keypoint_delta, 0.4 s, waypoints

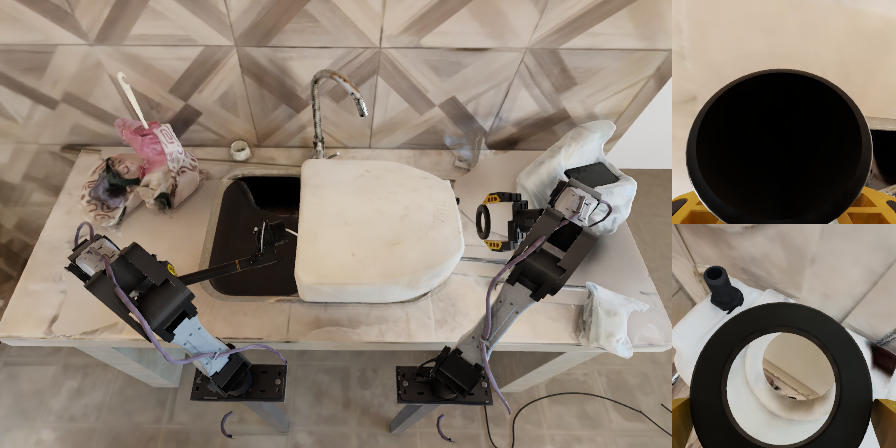R 390 868 558, -66 64 38, 4 54 -84, 90. L -396 903 402, 36 89 27, -32 -16 93, 27. Camera 979, 0 84 54, 100 0 0

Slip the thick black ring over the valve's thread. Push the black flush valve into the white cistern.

R496522502501515481492484508 L501513499513498489504493517
